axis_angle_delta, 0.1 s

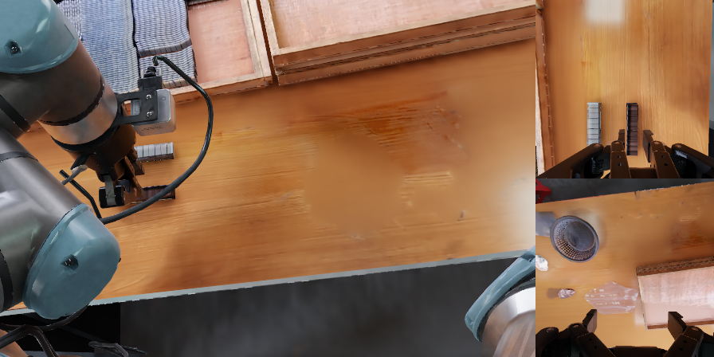R 374 -361 412, 48 1 -88, -2 100 0, 87. L 287 246 60, 0 1 -100, -99 -14 0, 26. Camera 7 5 713, 39 10 -91, 4 -100 -9

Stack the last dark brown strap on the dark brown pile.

right gripper: 8.8
left position: 0.0 0.2 0.3; rotation: -0.14 -0.40 -0.91 0.1; gripper: 3.0
